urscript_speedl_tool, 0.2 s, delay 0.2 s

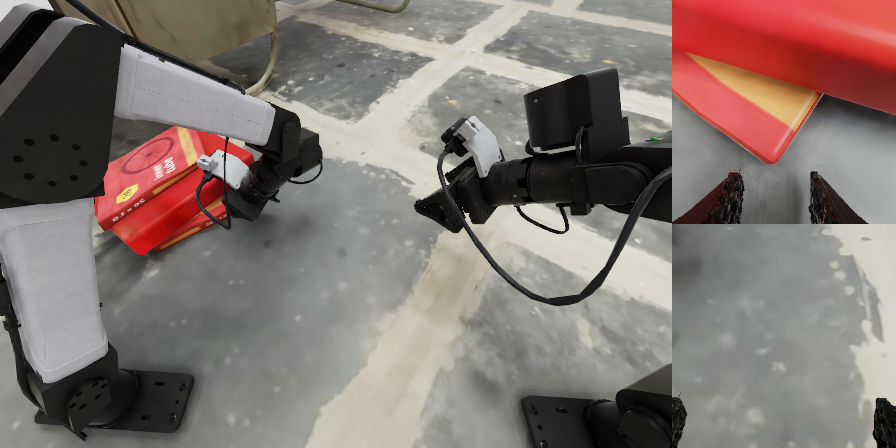R 157 334 312, -55 67 51, 69 2 72, 93. L -219 433 374, -63 75 20, 32 0 95, 35. Camera 462, -2 80 60, 100 3 0

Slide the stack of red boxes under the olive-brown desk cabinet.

speedl(in_tool([0.000, 0.000, 0.000, 0.00, 0.00, 0.00]), a=5) # right
rq_move(0) # right
speedl(in_tool([0.005, 0.128, -0.039, -0.18, -0.05, 0.22]), a=5) # left
rq_move(160) # left
